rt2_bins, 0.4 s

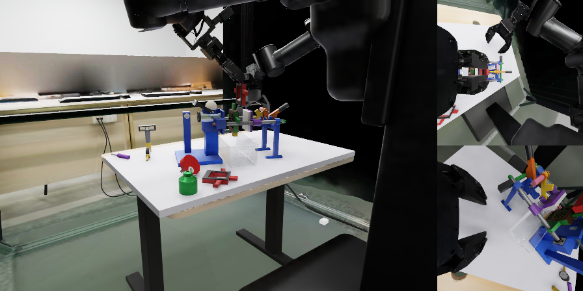R 474 -103 67, -34 29 -90, 85 49 -16, 76. L 368 62 276, -26 -65 -71, -92 38 -1, 18. Camera -407 690 313, 79 -55 -26, -57 -82 0

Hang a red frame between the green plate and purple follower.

0 128 128 128 128 128 128 20 129 127 123 128 130 129 255
